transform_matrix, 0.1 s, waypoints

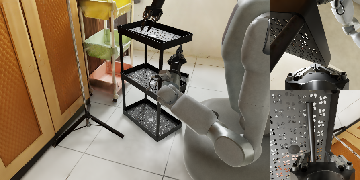R 483 -133 624, 42 4 -91, 47 84 26, 42. L 301 -144 553, 1 -89 45, -87 21 44, 0. Camera 147 913 952, 30 -79 -53, -94 -34 -2
right matrix: -0.773 0.473 0.422 0.483 0.539 0.841 0.043 -0.133 -0.334 0.260 -0.906 0.624; gripper: 0.042
left matrix: 0.488 -0.872 0.015 0.301 0.400 0.208 -0.893 -0.144 0.776 0.442 0.450 0.553; gripper: 0.000

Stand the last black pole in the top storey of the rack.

right matrix: -0.773 0.477 0.418 0.485 0.540 0.841 0.040 -0.134 -0.332 0.256 -0.908 0.614; gripper: 0.041
left matrix: 0.487 -0.873 0.015 0.301 0.403 0.209 -0.891 -0.144 0.775 0.440 0.453 0.553
